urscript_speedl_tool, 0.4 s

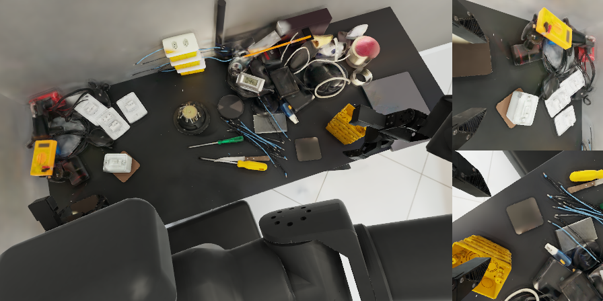R 406 756 241, -22 97 14, 29 -7 96, 99. L -443 786 35, -19 79 59, 95 0 31, 105. Camera 887, 0 97 25, 100 0 0

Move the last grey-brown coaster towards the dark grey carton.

speedl(in_tool([0.107, -0.042, 0.068, 0.26, -0.57, -0.85]), a=5) # right
rq_move(0) # right
speedl(in_tool([0.000, 0.000, 0.000, 0.00, 0.00, 0.00]), a=5) # left
rq_move(9) # left
